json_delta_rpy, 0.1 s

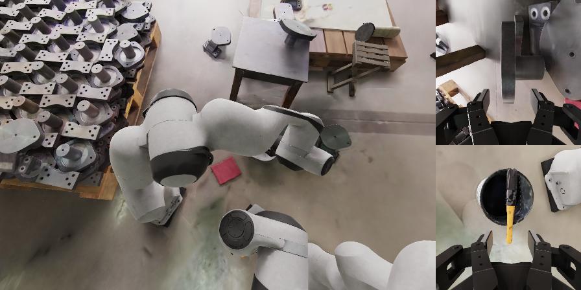R -19 -40 278, -11 -29 -95, -32 -90 31, 47. L 412 37 187, 38 62 -68, -68 -31 -66, 54. Camera 34 100 960, 31 14 -94, 40 -92 0

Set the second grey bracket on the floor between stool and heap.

{"left": {"position": {"x": 5.8, "y": 5.0, "z": -5.8}, "rotation": {"roll": 0.1, "pitch": 0.1, "yaw": 0.1}}}
